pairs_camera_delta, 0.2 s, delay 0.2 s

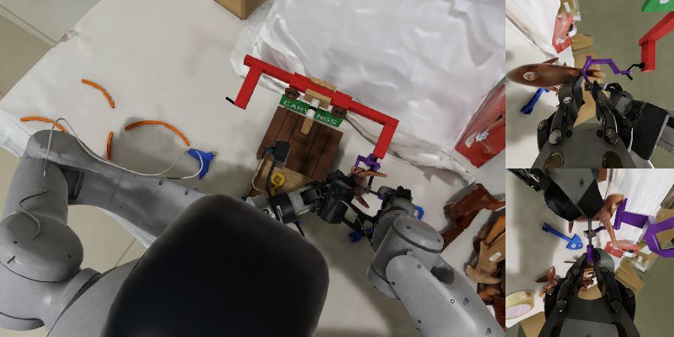R 247 58 1051, 12 -28 95, 36 -88 -30, 11. L 174 28 1063, 93 -35 9, 1 -22 -97, 13. Camera 1221, 0 -23 -97

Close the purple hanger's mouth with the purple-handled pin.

R: position x=-15 y=-7 z=+2 rotation rx=+0.0 ry=+0.0 rz=-0.1 grip=-11 | L: position x=+0 y=+0 z=+0 grip=-13
